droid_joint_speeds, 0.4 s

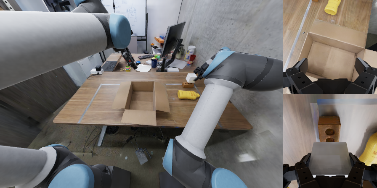R joints -214 -39 50 -83 -66 52, 744 -471 111, 0 50 -87, -100 0 0, 62. L joints -204 -96 99 -113 -113 47, 492 74 385, 13 -48 -87, -97 -25 0, 85. Camera 32 17 615, 69 3 -72, 2 -100 -2

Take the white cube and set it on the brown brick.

[-0.01, 0.05, 0.04, -0.07, 0.02, -0.01, 0.74, 0.00, 0.00, 0.00, 0.00, 0.00, 0.00, 0.00]
